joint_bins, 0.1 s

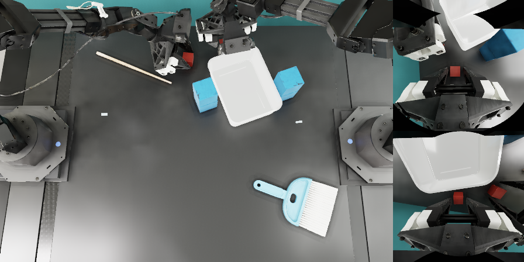R joints -36 37 -15 2 72 -139, 288 -60 32, -7 -1 -100, -20 98 0, 45. L joints 42 25 20 -62 34 99, 243 41 24, -9 -63 -77, -99 13 1, 45. Camera -161 0 815, 24 2 -97, 1 -100 -2

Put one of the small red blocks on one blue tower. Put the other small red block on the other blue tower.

128 128 128 128 128 128 192 128 128 128 128 128 128 192
